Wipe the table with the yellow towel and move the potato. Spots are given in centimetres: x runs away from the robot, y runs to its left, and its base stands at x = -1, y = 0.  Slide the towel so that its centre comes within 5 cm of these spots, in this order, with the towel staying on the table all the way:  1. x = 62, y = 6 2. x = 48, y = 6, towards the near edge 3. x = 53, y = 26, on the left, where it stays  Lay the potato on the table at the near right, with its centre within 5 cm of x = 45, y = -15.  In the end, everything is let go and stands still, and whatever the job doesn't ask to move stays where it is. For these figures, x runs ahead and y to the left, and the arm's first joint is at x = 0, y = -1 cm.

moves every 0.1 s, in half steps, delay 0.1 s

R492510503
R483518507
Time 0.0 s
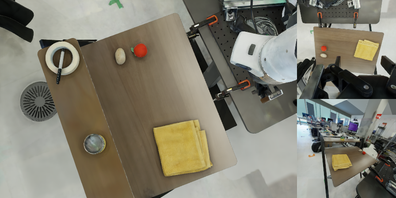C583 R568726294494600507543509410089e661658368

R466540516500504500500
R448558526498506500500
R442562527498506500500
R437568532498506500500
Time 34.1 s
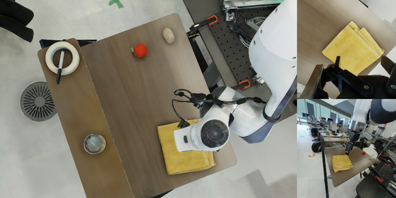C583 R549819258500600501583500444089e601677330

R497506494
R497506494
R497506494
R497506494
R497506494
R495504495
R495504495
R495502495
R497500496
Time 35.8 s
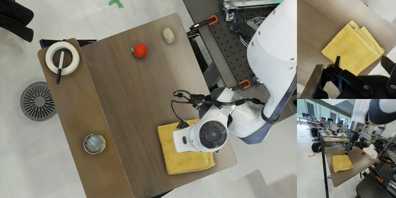C583 R548820257500600500583500444089e600678330

hold
hold
hold
hold
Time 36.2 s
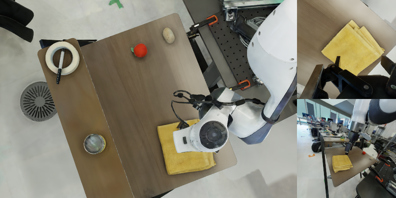C583 R548820257500600500583500444089e600678330

hold
hold
hold
hold
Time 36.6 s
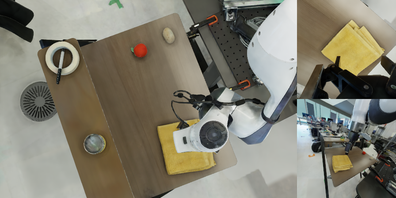C583 R548820257500600500583500444089e600678330

done
